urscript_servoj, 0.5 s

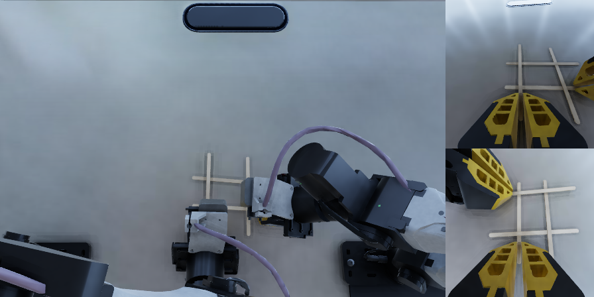R joints 56 65 14 -4 -18 -25, 90 -79 13, 4 63 -78, 100 -6 0, 5. L joints -102 115 59 -48 -51 -107, 73 16 12, 80 -1 -60, -3 -100 -2, 5. Camera -4 -2 699, 28 -1 -96, -1 -100 1
servoj([0.9824, 1.1395, 0.2417, -0.0664, -0.3162, -0.4284]) # right
rq_move(242) # right
servoj([-1.7832, 2.0077, 1.0227, -0.8420, -0.8980, -1.8666]) # left
rq_move(242) # left

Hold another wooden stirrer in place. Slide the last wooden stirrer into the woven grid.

servoj([0.9744, 1.1411, 0.2542, -0.0830, -0.3265, -0.4310]) # right
rq_move(255) # right
servoj([-1.8487, 2.0176, 0.9959, -0.9117, -0.9812, -1.9822]) # left
rq_move(255) # left
